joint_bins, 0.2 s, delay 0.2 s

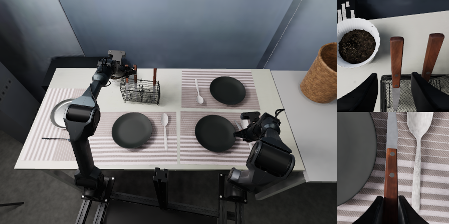R joints -18 81 -36 8 44 -37, 211 -382 90, 17 0 -99, 6 -100 1, 16. L joints 0 114 -97 -2 41 -1, 524 219 193, 59 -8 -80, -11 -99 1, 38. Camera -194 -10 958, 53 0 -85, 1 -100 0

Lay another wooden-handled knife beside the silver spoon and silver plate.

128 129 128 128 128 128 0 128 128 128 128 128 128 96
